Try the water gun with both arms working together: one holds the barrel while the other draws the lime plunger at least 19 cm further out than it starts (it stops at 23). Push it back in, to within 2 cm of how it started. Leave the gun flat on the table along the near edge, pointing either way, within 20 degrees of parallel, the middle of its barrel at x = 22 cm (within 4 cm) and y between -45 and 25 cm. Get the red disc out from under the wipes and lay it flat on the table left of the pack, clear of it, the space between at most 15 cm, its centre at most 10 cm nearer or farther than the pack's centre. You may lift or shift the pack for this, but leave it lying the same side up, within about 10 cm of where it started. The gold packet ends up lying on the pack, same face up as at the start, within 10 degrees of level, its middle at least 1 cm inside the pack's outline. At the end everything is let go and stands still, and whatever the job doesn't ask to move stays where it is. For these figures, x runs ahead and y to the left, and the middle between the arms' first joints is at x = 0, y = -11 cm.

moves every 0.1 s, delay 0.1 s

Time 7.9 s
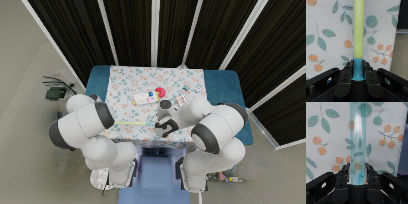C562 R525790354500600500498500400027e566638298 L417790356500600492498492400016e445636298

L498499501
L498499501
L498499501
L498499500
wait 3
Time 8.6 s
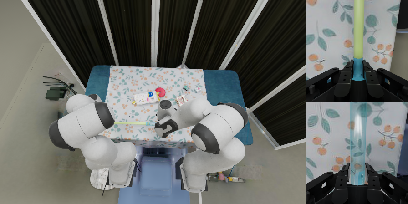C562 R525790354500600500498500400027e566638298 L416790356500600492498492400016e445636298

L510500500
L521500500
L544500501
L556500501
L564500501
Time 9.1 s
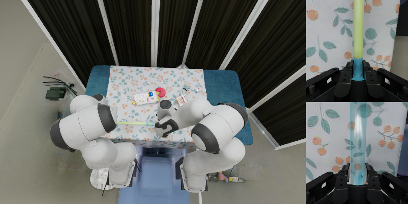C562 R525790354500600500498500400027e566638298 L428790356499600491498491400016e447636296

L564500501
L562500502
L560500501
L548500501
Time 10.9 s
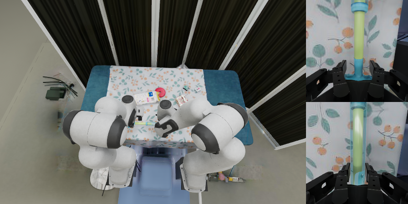C562 R525790354500600500498500400027e566638298 L469789355499600493498493400047e456635289

R499500491 L501463499
R499500482500501501490 L501473497
R498501470500502501490 L500492498
R499501465 L500498499
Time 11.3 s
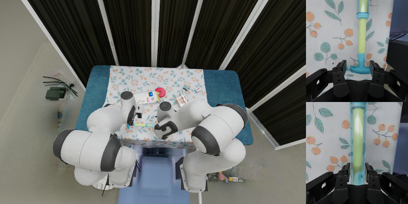C562 R524791349500600500496500400027e565637296 L469777355499600493498493400047e454635276

R498508471500501501490
R499513481
R500519492
R500521497
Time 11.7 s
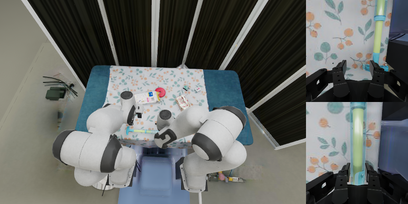C562 R523796338499600499495499400027e564638296 L469777355499600493498493400047e454635275

R500516501
R499511502
R498504502501500500514
R499501502
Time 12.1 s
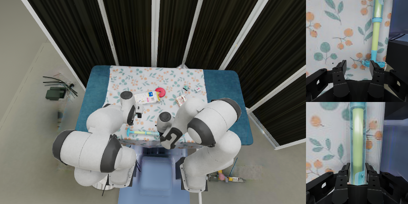C562 R523800338499600499495499400027e563640305 L469777355499600493498493400047e454635275

R500500502500500500525
R500499502500500500518
R500500500500500500509
hold
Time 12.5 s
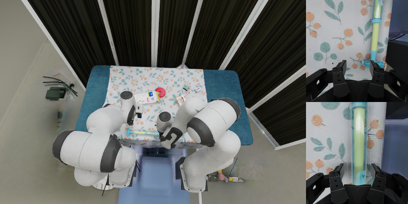C562 R523800339499600500494500400052e563640305 L469777355499600492498492400047e454635275

hold
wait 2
R501487500
R500475500
R503456505501501500465 L503500506500501499471
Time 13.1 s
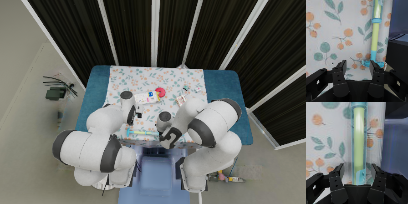C562 R523796339498600500494500400053e564639296 L469777355499600492498492400047e454635277

R502447507500502500465e512488411 L505500511500503499471
R503458527500508502469e510495450 L513501533500508498475
R504475545500512503479 L520503551500513496485
R510502558499514503488 L526504565500515495495
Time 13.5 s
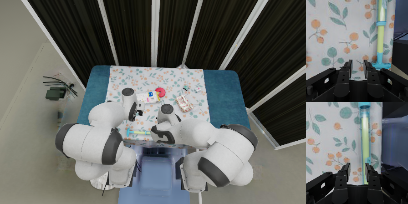C562 R525779349497600503483502401020e567636279 L475777367502600493485493401018e455635287

R508505560499515504500 L526504565500515495500
R504499558501515504500 L525502563501516496500
R504499556501514503500 L525502562500516496500
R506501558501514503500 L525503563500515496500
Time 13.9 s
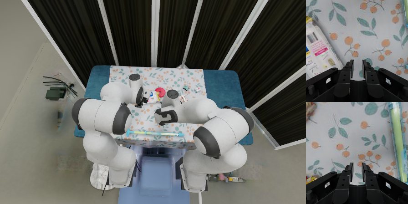C562 R529780374492600505461501408018e569638298 L486779393506600492462495408018e460640312

R507502559501515503500 L527503564500515495500
R506503558501514503500 L526504564500515495500
R505504557501513503500 L525505563500514496500
R505509554500509502500 L523509559500510497500
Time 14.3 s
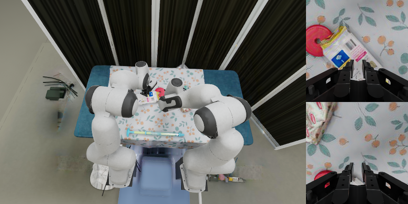C562 R533781396489599509443501418018e573642312 L497781416511599491444499417018e464649329

R505513551500506501500 L523512556500506498500
R504516542500503500500 L518515546500503499500
R503515535 L515514540
R502510522 L510508525
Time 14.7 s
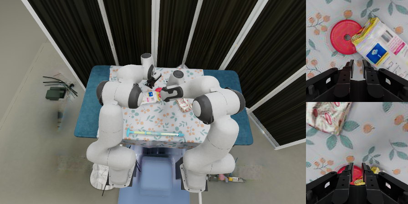C562 R536787416488599510437500422018e575650326 L507787437513599490437500422018e468663345

R500506515 L506504517
R500502505 L501500506
L499499502
hold
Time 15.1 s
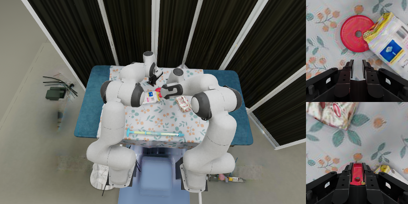C562 R537789421488599510437500422018e575654331 L509789443513599490437500422018e469670349

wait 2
R500508500 L499507500
R500516500 L500515499
R501525500 L500524500
R501527501500499501500 L500526501500499500500
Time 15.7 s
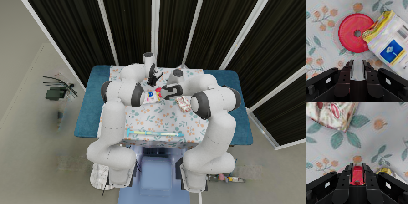C562 R537795420488599510437500422018e575656334 L509794442512599490437500422018e469671351

R499520503 L502519500
R496514505 L504513499
R493505507 L508505497
R490502507 L509502495
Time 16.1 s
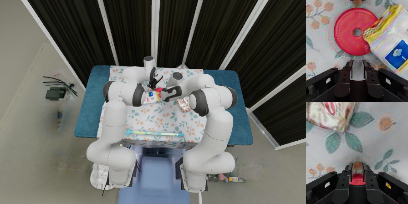C562 R537801421487599509438499421018e575660338 L510800441512599489438499422018e470675352

R491500507 L509500495
R494501505 L507499496
R498499505 L509497497
R501497506 L512495498
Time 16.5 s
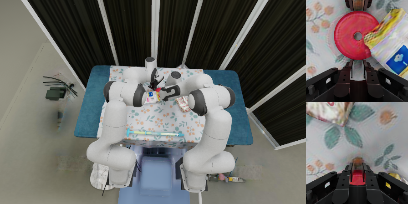C562 R535801423488599508438499421018e574661339 L511801440512599490438500421018e472675352

R510497510 L522496502
R518497512 L529498504
R520492513 L532495506
R517487512 L529490505
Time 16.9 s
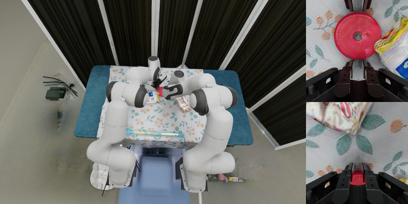C562 R544800425489599509438500422018e576660338 L520799443512599491438500421018e474676352

R505476508 L517479501
R497469504 L509473497
R492475502 L504479495
R493484502 L504487495
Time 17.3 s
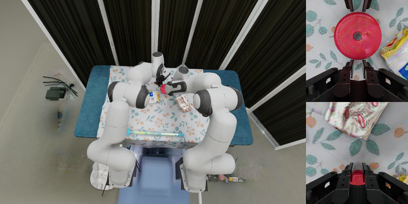C562 R547792427489599509438500421018e579658335 L523790444512599491438500421018e475675351

R495496503 L506499495
R494498503 L506501495
R494498503 L506500496
R494498503 L506500496
R494498503 L506500496
R494498503 L506500496
R494498503 L506500496
R494498503 L506500496
R482497501 L494500494
R470497498 L483499491
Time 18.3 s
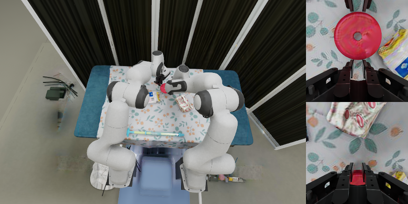C562 R546790426488599508438499421018e577656333 L522789444511599490438499421018e473672350

R449497494501501501500 L462499487
R439497492502502501500 L452498485500501499500
R433497490 L445498484500502498500
R434498491501502501500 L446498484
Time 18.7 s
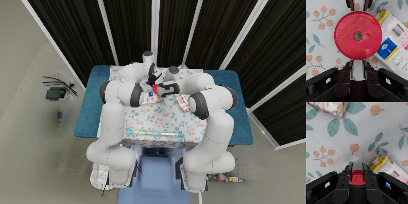C562 R523789422488599509437500422018e569657333 L500788440511599490437499422018e466666347

R435498491 L447498484500502499500
R434498491501502500500 L446498484
R434498491 L446498484500502499500
R433498491501502500500 L445499484
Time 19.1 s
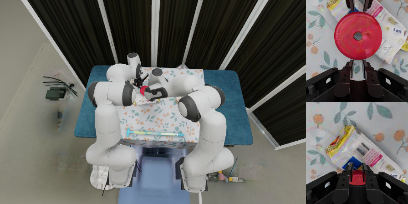C562 R500788418489599509436500424018e559659333 L477787436510599490435499424018e458660344

R434498492500502501500 L446499484500502498500
R434498492501502501500 L446499485
R435498492501502501500 L447498485499502499500
R434498491 L447499484
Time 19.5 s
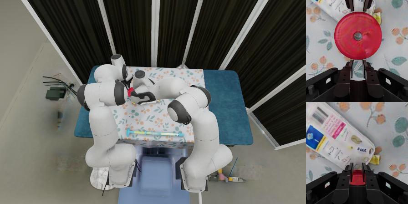C562 R473788413489599509434500425018e547665333 L450787432511599490434500425018e449657341

R441500493501502500500 L453501486
R448503496 L460504488500501499500
R465512499 L477513491
R477518502 L488521494
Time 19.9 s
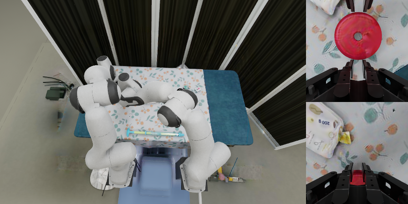C562 R451789409490599510432500426018e536673333 L429787428511599490433500426018e442657340

R489523504 L500527496
R491523505 L503527497
R493517505502501502500 L505521497
R494512505 L506515498
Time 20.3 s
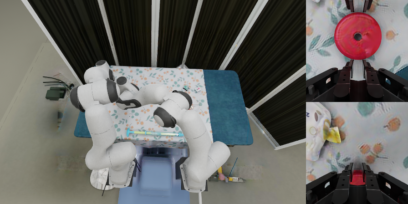C562 R448800408491599509432500427018e532680335 L426799428510599490433500426018e440661343

R494503505 L506507498
R495500505 L506503497
R495500505 L506501497
R495500505 L506501497
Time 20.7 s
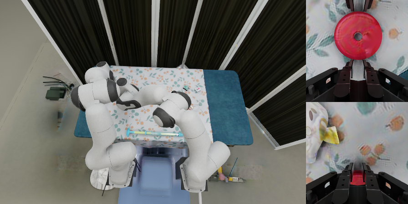C562 R448801408490599510432501427018e531680335 L425800428510599490433500426018e439663345

R495500505 L506501497
R495500504 L506501496
R495500504 L506501496
R495500504 L506501496
R501500499 L500501501
R507499494 L494501507
R510487492 L493489509
R509474493 L493476509
R508456497 L503458502500502500500
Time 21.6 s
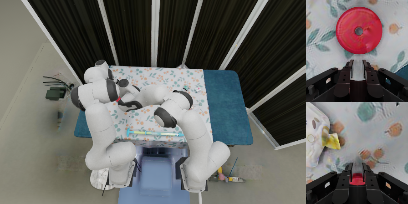C562 R450798407489599511432501427018e533676333 L423797431511599490433500426018e439663345

R511450495498501500500 L510449499
R533464493498503500524 L534464499500503500524
R552482491498505500524 L553483499500505500524
R566500489499506500520 L567501500501506501520
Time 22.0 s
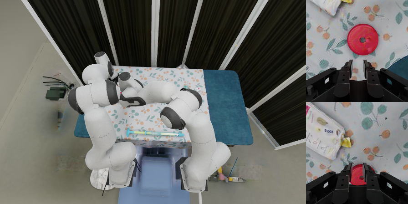C562 R463780404491599510428501430031e542662327 L436780430511599489428500430031e444655337

R565501489499506501511 L566501501502505502511
R564499488499506500500 L564498500501505501500
R565499489499506500500 L565499501501506501500
R565500490500506500500 L566501502501506501500
